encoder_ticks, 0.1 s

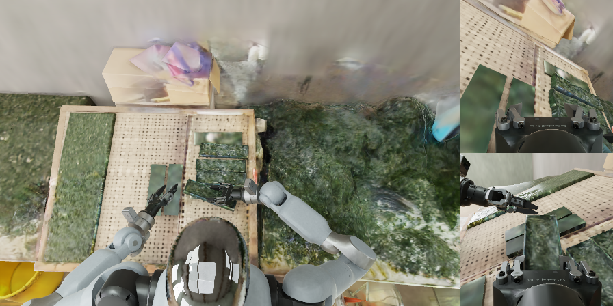R joints -30 48 -29 101 40 -20 -33, 439 68 157, 18 89 -42, 98 -21 -3, 51. L joints 106 -33 -30 -123 -80 -8 -7, 462 229 174, 91 -33 -24, -15 -82 56, 71. Camera -104 -26 1269, 57 0 -82, 4 -100 2
1710,2590,1716,3201,2501,1818,1672,51,3255,1672,1710,647,1136,1962,1964,71

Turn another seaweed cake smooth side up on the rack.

1654,2643,1779,3133,2656,1828,1693,36,3213,1622,1712,737,969,1989,2182,72
